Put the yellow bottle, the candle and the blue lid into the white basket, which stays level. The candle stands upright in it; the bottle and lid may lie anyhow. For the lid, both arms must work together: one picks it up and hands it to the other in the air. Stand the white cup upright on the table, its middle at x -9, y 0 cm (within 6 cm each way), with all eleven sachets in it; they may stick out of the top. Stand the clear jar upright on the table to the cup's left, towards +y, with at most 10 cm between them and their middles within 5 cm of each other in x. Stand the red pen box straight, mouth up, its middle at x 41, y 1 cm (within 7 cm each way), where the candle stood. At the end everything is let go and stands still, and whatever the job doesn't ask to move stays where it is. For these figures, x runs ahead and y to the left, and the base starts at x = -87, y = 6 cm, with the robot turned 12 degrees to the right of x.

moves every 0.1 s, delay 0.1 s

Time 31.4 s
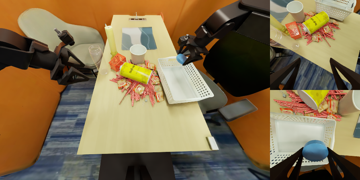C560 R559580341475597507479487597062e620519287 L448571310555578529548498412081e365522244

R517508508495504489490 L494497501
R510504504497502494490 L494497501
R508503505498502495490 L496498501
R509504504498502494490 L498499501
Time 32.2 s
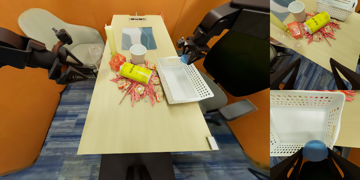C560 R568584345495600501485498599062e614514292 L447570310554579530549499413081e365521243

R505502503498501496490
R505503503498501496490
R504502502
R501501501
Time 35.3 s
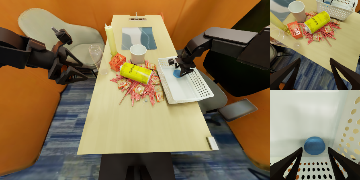C560 R569609346500600501486499599070e611529295 L447570310554579530549499413081e365521243

R501505495
R500502498
hold
hold
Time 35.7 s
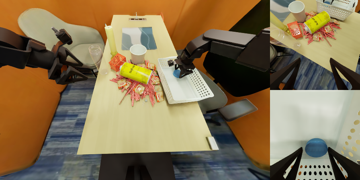C560 R569611345500600500486500599070e611530295 L447570310554579530549499413081e365521243

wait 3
R500492500
R500485500
R499471501
R502459504
R503446507503501499500
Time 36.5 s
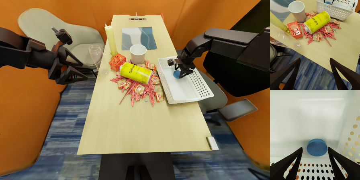C560 R568604344499600498486502599070e611526294 L447570310554579530549499413081e365521243

R501443505
R492451503502502499500
R484459501502504499500
R474474498501504498530
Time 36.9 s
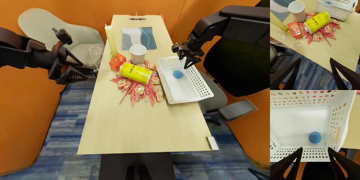C560 R565588344498600498491501600070e612517294 L447570310554579530549499413081e365521243

R467482497501505499530
R470489497501502499518
R469493497501502499500e484482510
R467495498501506500500e481481512
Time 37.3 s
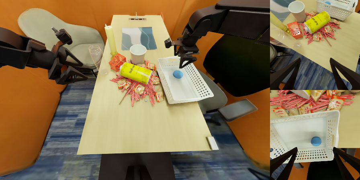C560 R554584343499600498502502600099e608512297 L447570310554579530549499413081e365521243

R462495497501504498500
R459496495501504499500
R460498495501505499500
R462499494500505500500
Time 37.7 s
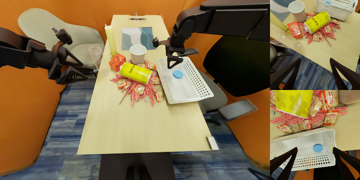C560 R541584343500600500512500599099e601510301 L447570310554579530549499413081e365521243

R461500493499505500500e472489514
R460501494500506500500e469487514
R463500495501505498500
R462495496501505499500
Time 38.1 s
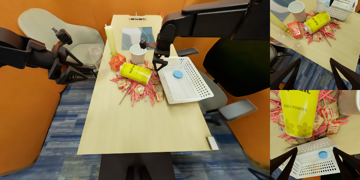C560 R527587340499600499523501597099e591509306 L447570310554579530549499413081e365521243

R463496497501506499500
R464497496501505500500
R475498496e476489506
R480498497500502500500e479487505
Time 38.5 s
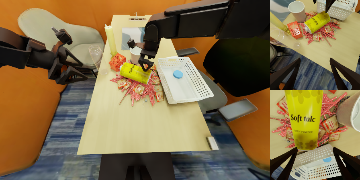C560 R513587339499600500531501595099e581508310 L447570310554579530549499413081e365521243

R486498500501504497500
R483494501501503499500
R485494502
R489494504502503500500
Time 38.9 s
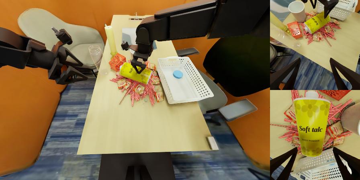C560 R506588336500600499535501594099e574508312 L447570310554579530549499413081e365521243

R492495504501503500500e487487501
R491495502e486486501
R494494505503501498500
R493493505502503499500
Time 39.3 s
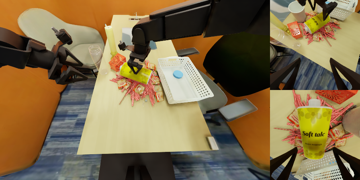C560 R503588336499600498537502593099e570506312 L447570310554579530549499413081e365521243

R494495503
R495495504
R498495504
R501495504
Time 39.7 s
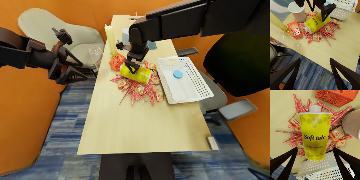C560 R500588336499600499538502592099e568506313 L447570310554579530549499413081e365521243

R501495505
R501495504
R501495504
R501495503
R500496503
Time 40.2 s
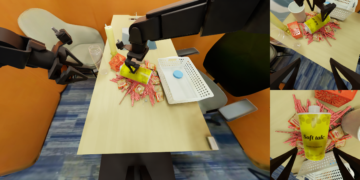C560 R501588336499600499539501592099e568506313 L447570310554579530549499413081e365521243

R500498502
hold
hold
hold
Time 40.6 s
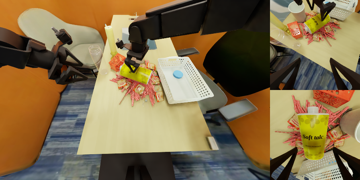C560 R501587337500600500539501592099e567505313 L447570310554579530549499413081e365521243

R500502499
R499506498
R499514497
R498521496
R499525495
R499528493
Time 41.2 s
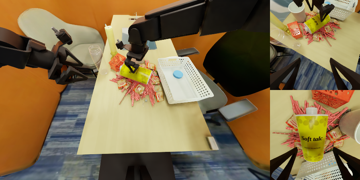C560 R500589338499600502539499592099e566506313 L447570310554579530549499413081e365521243

R500525493498499499500
R499518495
R499515496
R500516496
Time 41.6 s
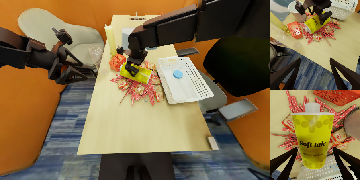C560 R500595337500600501539499592099e565509314 L447570310554579530549499413081e365521243

R500517495e503518502
R500517495e503519502
R499515494
R500511497
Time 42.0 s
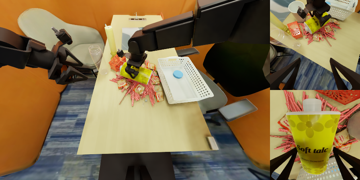C560 R500600336501600501538499592099e565513314 L447570310554579530549499413081e365521243

R500508498
R500508498499500501481
R500508497499500501481
R500508498499501501489
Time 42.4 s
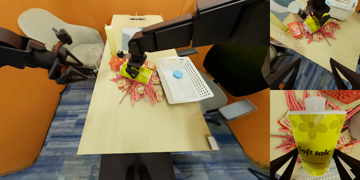C560 R500600336501600501538499593090e565513314 L447570310554579530549499413081e365521243

R500508497499501501491
R500507497499501501491
R500507497499500501491
R500507496
